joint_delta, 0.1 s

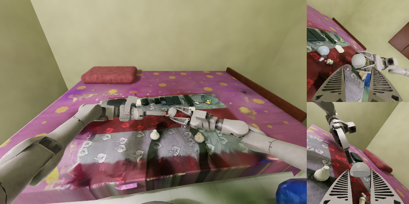R joints -12 -53 -65 -64 30 44 25, 645 -100 142, 54 83 -14, 73 -39 56, 60. L joints 10 30 34 -62 -51 40 -58, 623 -19 153, 22 -95 -22, -70 -32 64, 81. Base. Camera 44 24 615, 84 0 -54, 0 -100 0

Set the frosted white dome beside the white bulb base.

R499501500500503500501496 L500500500502499498500501 B500500500
